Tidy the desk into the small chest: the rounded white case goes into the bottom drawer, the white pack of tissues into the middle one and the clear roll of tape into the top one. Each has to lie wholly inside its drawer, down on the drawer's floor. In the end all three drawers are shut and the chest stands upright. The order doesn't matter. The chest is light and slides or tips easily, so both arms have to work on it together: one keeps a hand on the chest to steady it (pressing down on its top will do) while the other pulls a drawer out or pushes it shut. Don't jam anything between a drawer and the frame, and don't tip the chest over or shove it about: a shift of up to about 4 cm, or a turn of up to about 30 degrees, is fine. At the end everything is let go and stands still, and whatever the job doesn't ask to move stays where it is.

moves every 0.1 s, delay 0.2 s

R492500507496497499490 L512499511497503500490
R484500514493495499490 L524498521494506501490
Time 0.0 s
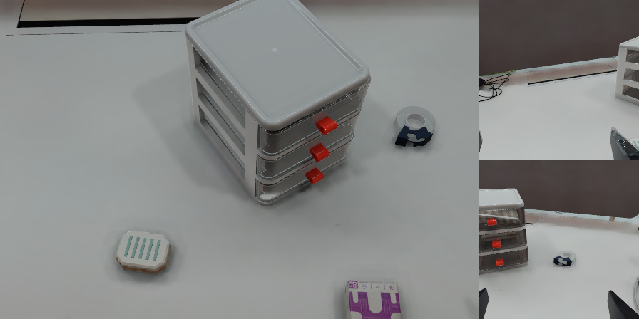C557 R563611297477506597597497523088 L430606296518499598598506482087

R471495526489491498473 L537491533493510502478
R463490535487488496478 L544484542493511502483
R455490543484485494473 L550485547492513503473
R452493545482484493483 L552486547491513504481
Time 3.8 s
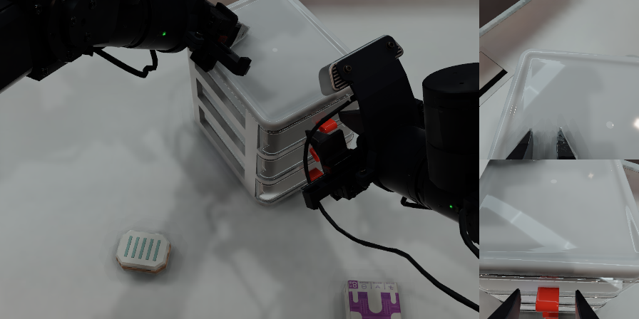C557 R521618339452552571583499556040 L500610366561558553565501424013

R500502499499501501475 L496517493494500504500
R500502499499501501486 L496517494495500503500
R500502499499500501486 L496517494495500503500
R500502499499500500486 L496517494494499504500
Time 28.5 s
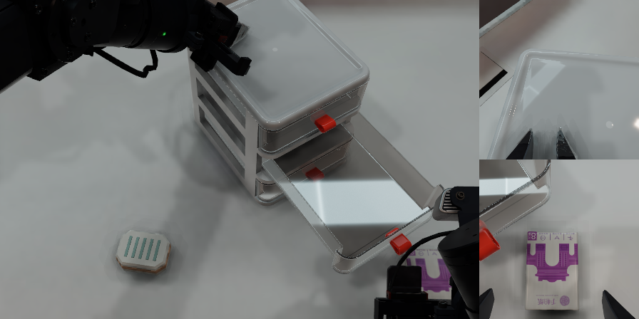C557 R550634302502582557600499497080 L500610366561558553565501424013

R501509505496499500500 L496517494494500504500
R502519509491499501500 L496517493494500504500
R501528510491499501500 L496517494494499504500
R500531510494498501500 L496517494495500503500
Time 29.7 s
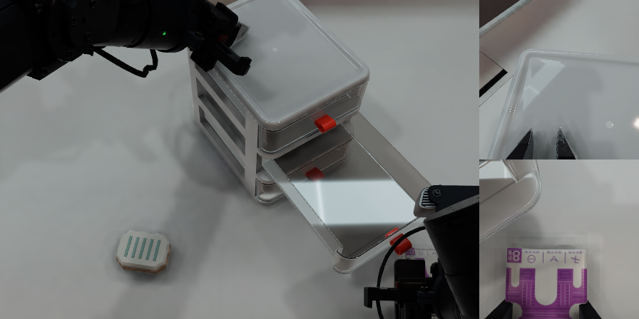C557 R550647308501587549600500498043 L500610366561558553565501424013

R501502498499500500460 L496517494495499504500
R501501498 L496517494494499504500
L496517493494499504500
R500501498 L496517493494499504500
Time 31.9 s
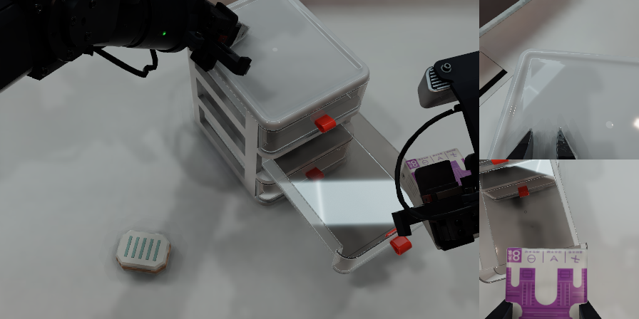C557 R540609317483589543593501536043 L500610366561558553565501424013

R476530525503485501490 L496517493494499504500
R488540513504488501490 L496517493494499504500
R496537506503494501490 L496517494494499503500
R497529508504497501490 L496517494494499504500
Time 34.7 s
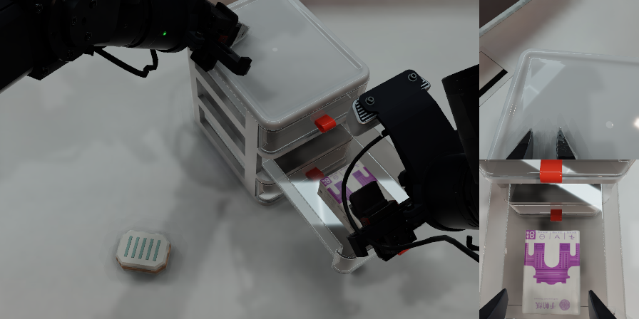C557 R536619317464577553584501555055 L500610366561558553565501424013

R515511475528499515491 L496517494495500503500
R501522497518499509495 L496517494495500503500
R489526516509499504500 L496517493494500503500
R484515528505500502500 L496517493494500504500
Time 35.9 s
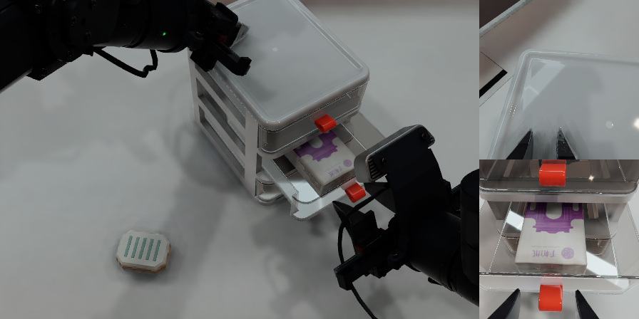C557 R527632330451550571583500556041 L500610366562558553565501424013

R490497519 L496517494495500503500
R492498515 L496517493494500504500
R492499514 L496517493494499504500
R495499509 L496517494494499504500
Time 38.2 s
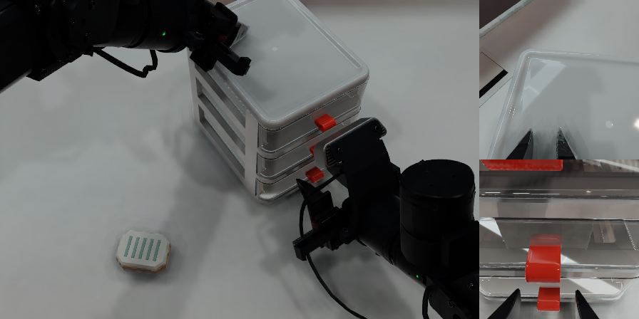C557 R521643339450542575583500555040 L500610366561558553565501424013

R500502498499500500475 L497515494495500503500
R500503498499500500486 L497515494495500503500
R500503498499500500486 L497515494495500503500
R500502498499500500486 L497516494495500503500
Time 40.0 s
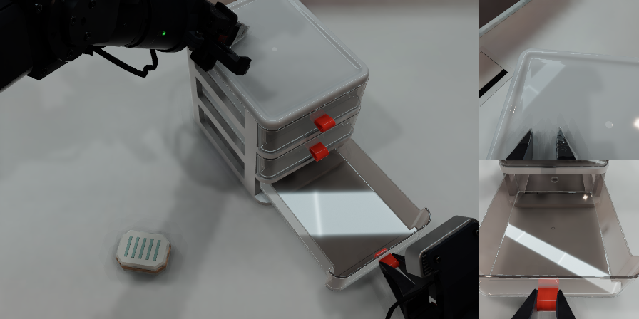C557 R539643312451543576584500555015 L500610366561558553565501424013

R500500500500499500517 L497515494495500503500
L497515494495500503500
L497515494495500503500
L497515494495500503500
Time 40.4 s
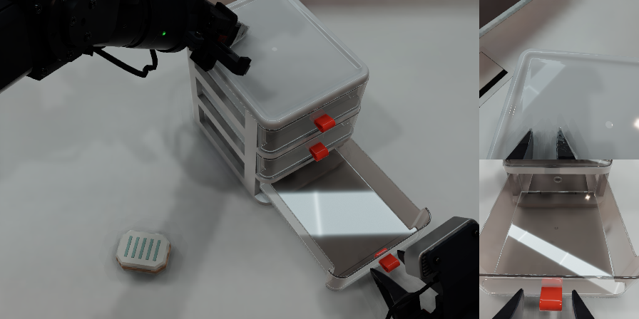C557 R538643312449543575583501556036 L500610366561558553565501424013

L497516494495500503500
L497515494495500503500
L497515494495500503500
L497515494495500503500
L497515494495500503500
L497515494495500503500
L497515494495500503500
L497515494495500503500
L497515494495500503500
R504492493 L497515494495500503500
R508484486 L497515494495500503500
R497474491499500500512 L497515494495500503500
R485471498497500500512 L497515494495500503500
R466479503497501499518 L497516494495500503500
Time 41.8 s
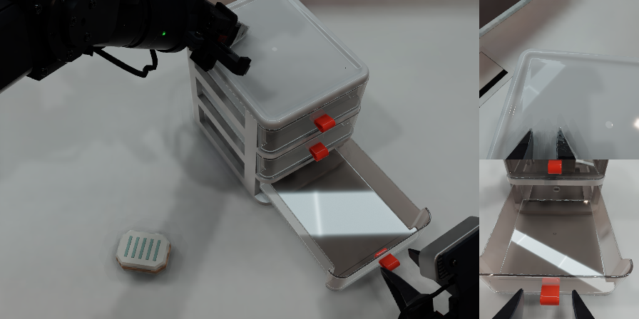C557 R540636309449541576583499556041 L500610366561558553565501424013

R452492503497503499513 L497516494495500503500
R440500504493510497516 L497515494495500503500
R436498509490518496510 L497515494495500503500
R436498511485527495511 L497515494495500503500
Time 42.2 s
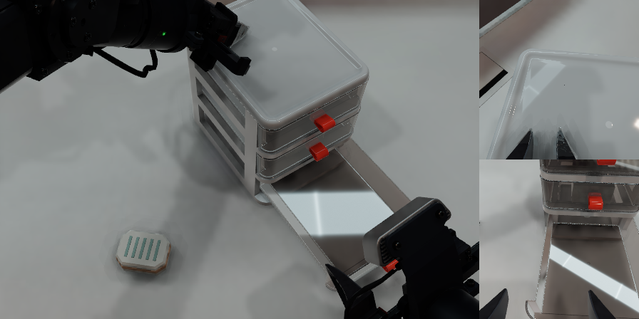C557 R524630309449544574582499557061 L500610366561558553565501424013

R440502510481533493507 L497516494495500503500
R441504508477536493509 L497515494495500503500
R445506505475538494506 L497515494495500503500
R457507502478534496506 L497516494495500503500
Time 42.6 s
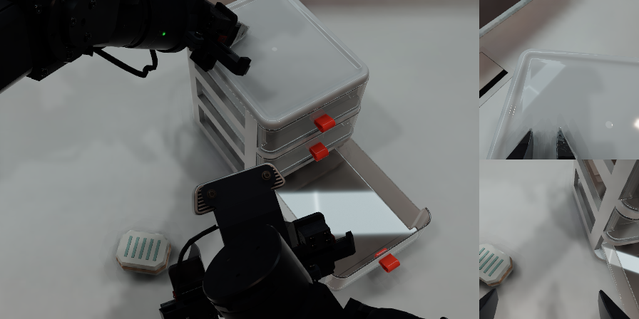C557 R490628314479564574596500527077 L500610366561558553565501424013

R467506500481529497500 L497516494495500503500
R486511499488520497500 L497515494495500503500
R498518496493512498500 L497515494495500503500
R503513496497505498500 L497515494495500503500
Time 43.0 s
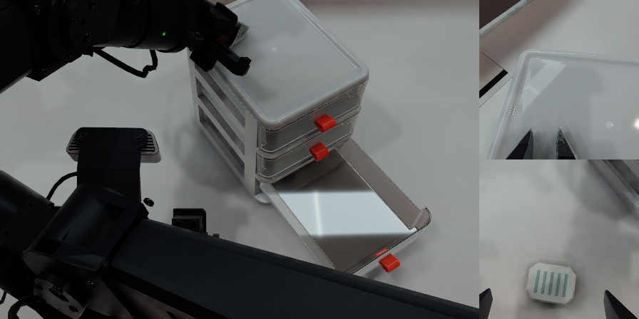C557 R472630316505581559600500492083 L500610366561558553565501424013

R502503498 L497516494495500503500
R501496499 L497516494495500503500
R501496500 L497515494495500503500
R502496500 L497515494495500503500
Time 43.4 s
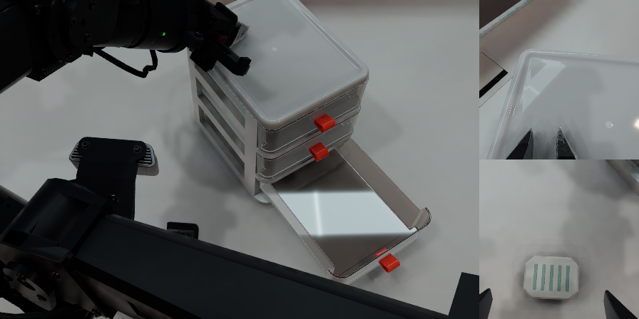C557 R473635315508583556599498489083 L500610366562558554565501424013

R502497500 L497515494495500503500
R502497500 L497516494495500503500
R502497500 L497515494495500503500
R501497501 L497515494495500503500
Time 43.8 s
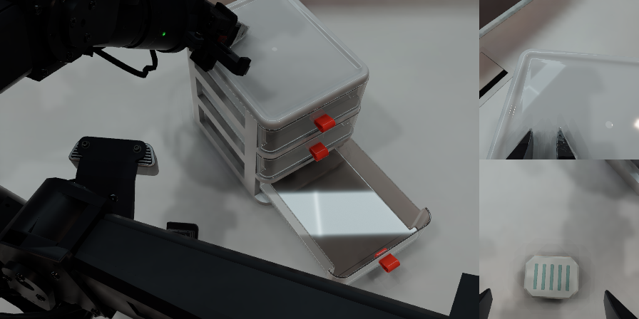C557 R473634315508583556599498488083 L500610366562558554565501424013

R501498501 L497515494495500503500
L497515494495500503500
L497515494495500503500
L497515494495500503500
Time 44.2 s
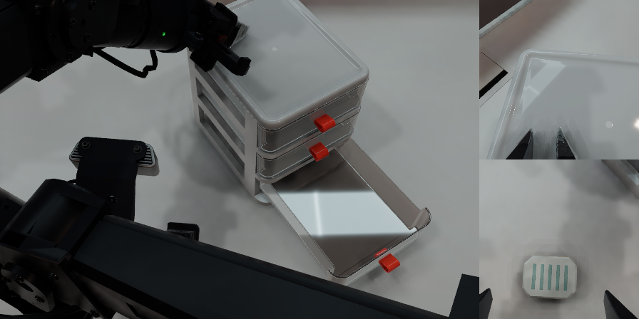C557 R473634315509582556599497488083 L500610366562558554565501424013

R499509502500502500500 L497516494494500503500
R499519503500503500500 L497515494495500503500
R499530506 L497515494495500503500
R501538507500502499500 L497515494495500503500
R501531508 L497515494495500503500
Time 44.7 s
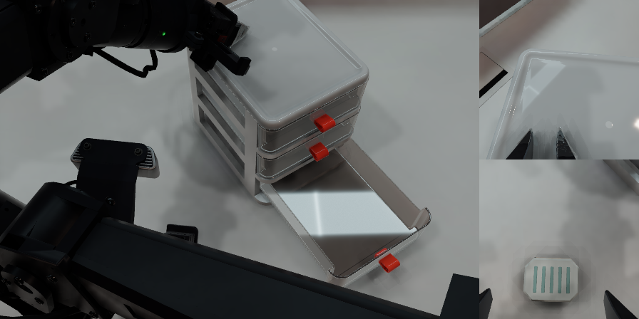C557 R472637315509582557599498486083 L500610366561558553565501424013

R500522507 L497515494495500503500
R500512504500500500460 L497516494495500503500
R500508502500500500460 L497516494495500503500
R501507501499500499460 L497515494495500503500
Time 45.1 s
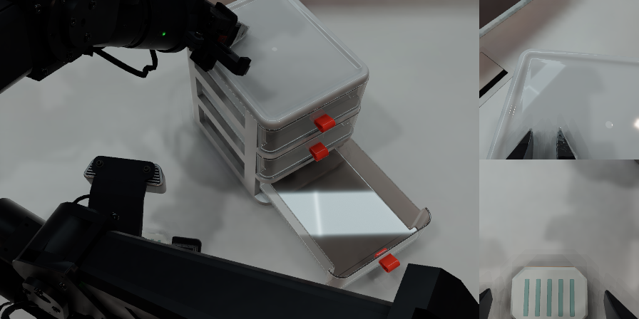C557 R473646317510582557599499484069 L500610366561558553565501424013

R501506500499500499460 L497515494495500503500
R501506500499500499460 L497516494495500503500
R501506500499500499460 L497515494495500503500
R501506500 L497515494495500503500
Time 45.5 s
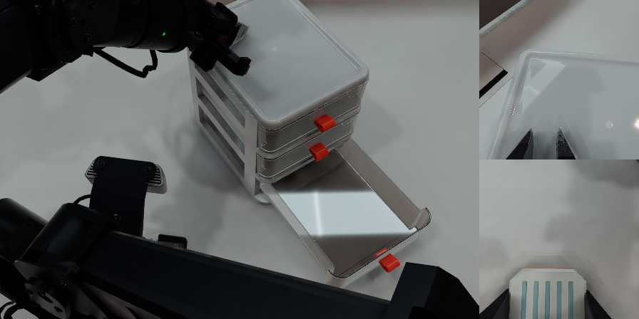C557 R473646318510581557599499484054 L500610366562558554565501424013

R501505500 L497515494495500503500
R501505499 L497515494495500503500
R500505499 L497515494495500503500
R500504499 L497516494495500503500
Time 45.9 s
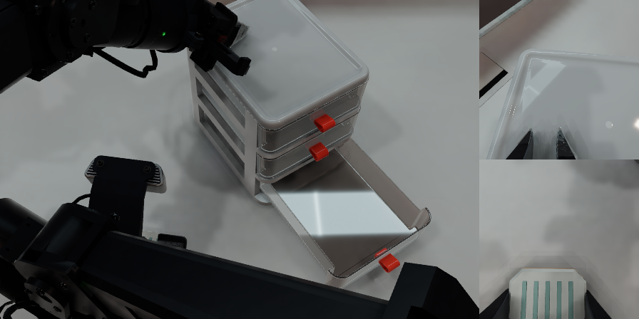C557 R473646318511581558599498484054 L500610366562558554565501424013

R500504498 L497515494495500503500
R500504498 L497515494495500503500
R500504498 L497516494495500504500
R500494498 L497515494495500503500
R501484498 L497515494495500503500
R512470497499495500490 L497515494495500503500
R522457498501491500490 L497516494494500503500
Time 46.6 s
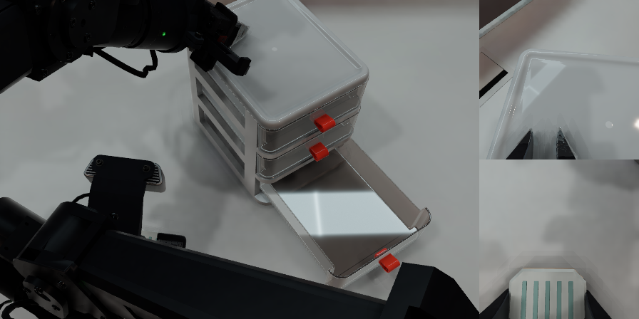C557 R473646318511582557599498484054 L500610366561558554565501424013

R537455501502485502490 L497516494494500503500
R546463502503480503490 L497515494495500503500
R554473504503476503490 L497515494495500503500
R555476507503474503490 L497515494495500503500
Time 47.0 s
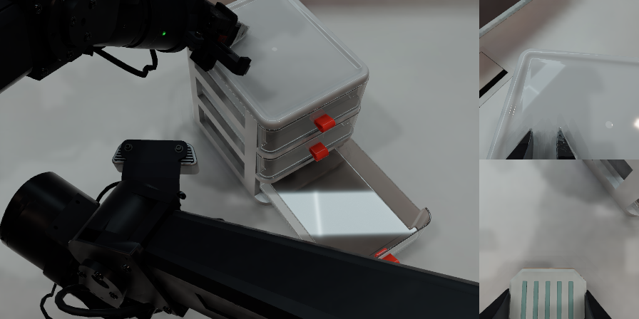C557 R488635316504584554600496499054 L500610366561558553565501424013

R554480513504472503490 L497515494495500503500
R554484519504471503490 L497516494495500503500
R548491522504473502490 L497515494495500503500
R542495524504474502490 L497515494495500503500
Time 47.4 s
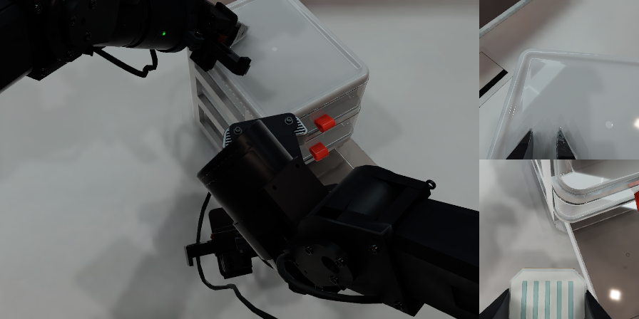C557 R510632319488585552597498526054 L500610366561558553565501424013

R529505519504479502490 L497515494495500503500
R521513515504483502490 L497516494495500503500
R506517509504489502490 L497515494495500503500
R498519506504494502490 L497515494495500503500
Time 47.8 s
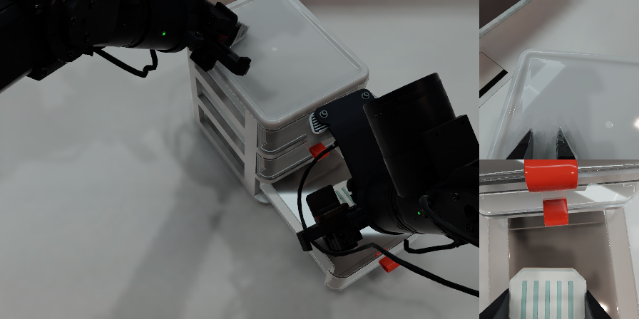C557 R528637327472585545586501551054 L500610366561558553565501424013

R494512505505497502490 L497516494495500503500
R494506506505498502490 L497515494495500503500
R496502503503499501516 L497515494495500503500
R498501499500499500516 L497516494495500503500
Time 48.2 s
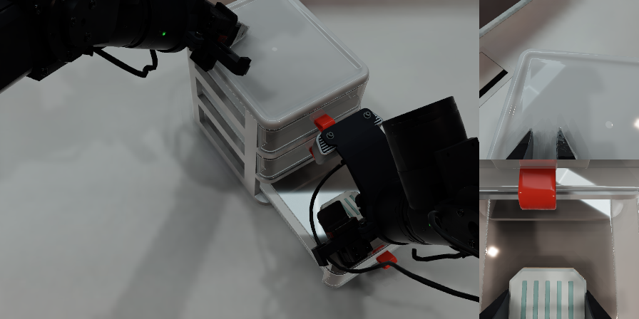C557 R528643329469582547584500554054 L500610366561558553565501424013

R500501497499499500513 L497515494495500503500
R498496501 L497515494495500503500
R498495502 L497515494495500503500
R498495502 L497515494495500503500
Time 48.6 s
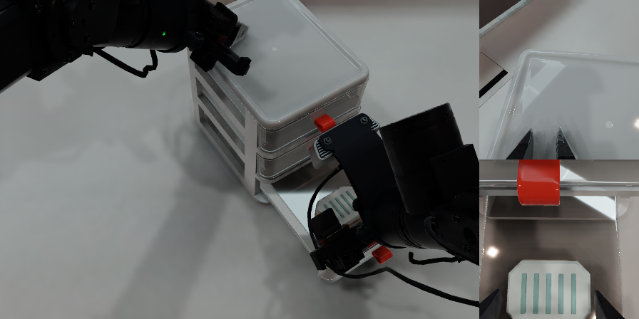C557 R529645328469583546584501555068 L500610366561558553565501424013

R498495502 L497516494495500503500
R498495502 L497516494495500503500
R498496501 L497515494495500503500
R499497501 L497515494495500503500
R499498501 L497515494495500503500
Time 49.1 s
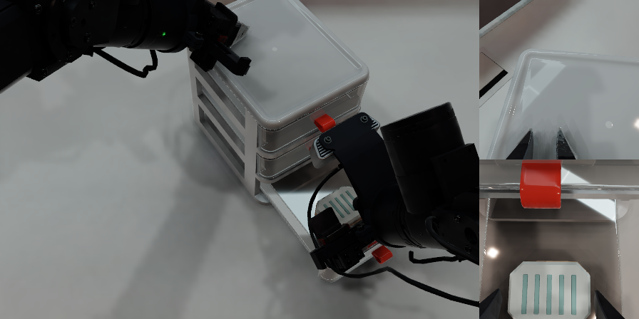C557 R528645328469583546583501555068 L500610366561558553565501424013

L497516494495500503500
L497515494495500503500
L497515494495500503500
L497516494495500503500
R500488500 L497516494494500503500
R500477500 L497515494495500503500
R508470487503500502495 L497515494495500503500
R515471473505500504495 L497515494495500503500
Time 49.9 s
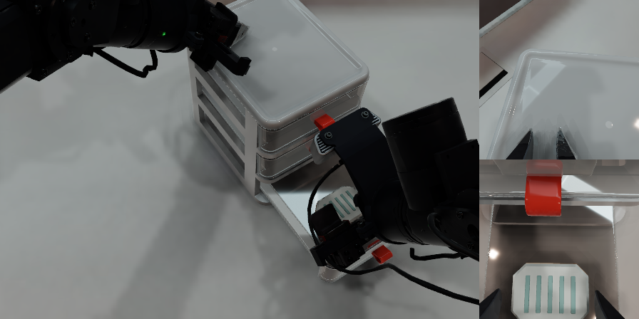C557 R528641329468582547583501555068 L500610366561558553565501424013

R524484459509500506487 L497515494495500503500
R530496452512500507490 L497516494495500503500
R530502452515500509485 L497515494495500503500
R527500457519500511490 L497515494495500503500
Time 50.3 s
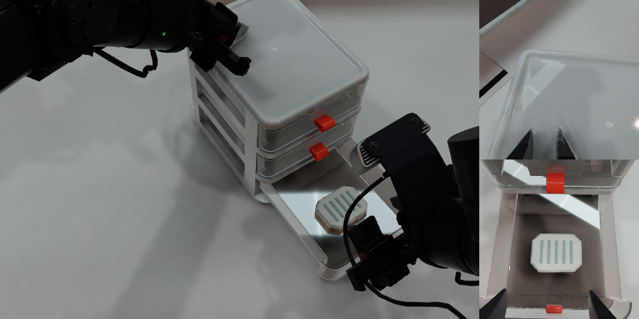C557 R537632314462573556583501555055 L500610366561558553565501424013

R511509482524499514490 L497515494495500503500
R496520505527499516495 L497515494495500503500
R488517521522500513500 L497515494495500503500
R485504530518501509500 L497516494495500503500
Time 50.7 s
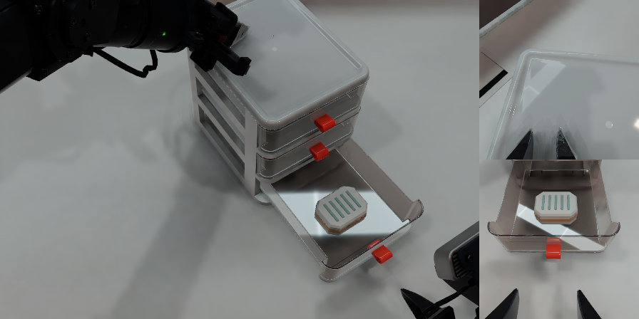C557 R543641304451552570583502556041 L500610366561558553565501424013

R484496534512501505500 L497515494495500503500
R486495530506501503500 L497515494495500503500
R484497532502502501500 L497515494495500503500
R481503534 L497515494495500503500
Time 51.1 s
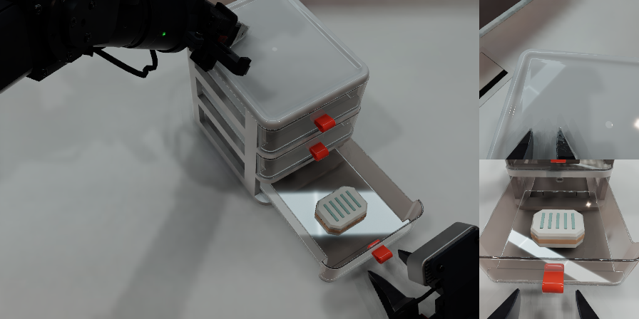C557 R537642313447537577582500557041 L500610366562558553565501424013

R479504537 L497515494495500503500
R480505536 L497515494495500503500
R483505531 L497515494495500503500
R485505527 L497515494495500503500
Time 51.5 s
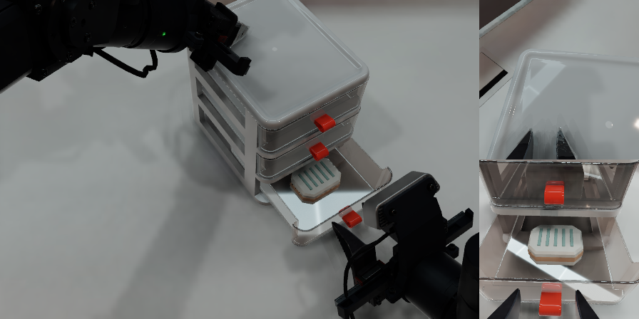C557 R528641329448535578583499556041 L500610366562558553565501424013

R489506520 L497515494495500503500
R492506515 L497515494495500503500
R494506512 L497515494495500503500
R494506512 L497515494495500503500
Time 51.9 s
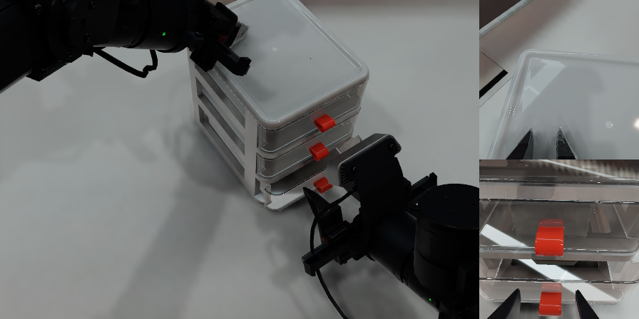C557 R522642337448536578583499556041 L500610366562558553565501424013

R497506507 L497516494495500503500
R500505502 L497515494495500503500
R500504500 L497515493494500503500
R500503500 L497516493494500503500
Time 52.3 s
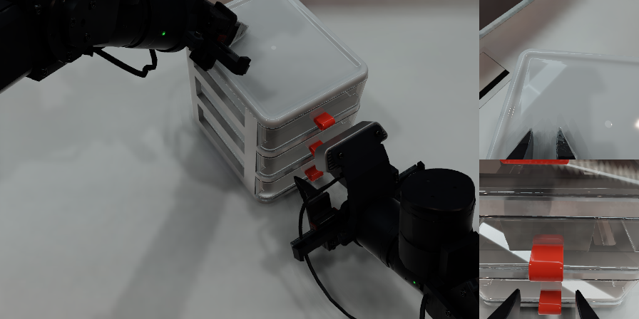C557 R520642340449536578583499555041 L499610366561558554565502424013

R500503500 L497516493494500503500
R500503500 L497516493494500503500
R500503500 L497516493494500503500
L497516493494500503500
L497516493494500503500
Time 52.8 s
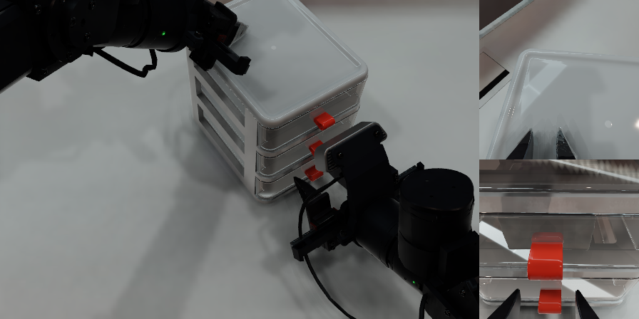C557 R520643340449537577583500555041 L499610366561558554565502424013

L497516493494500503500
L497516493494500503500
R506498490 L497506493494500503500
R512496480 L497495493494500503500
R519482469501500500528 L495482491495500503509
R522469465502499501528 L495469491498500501509
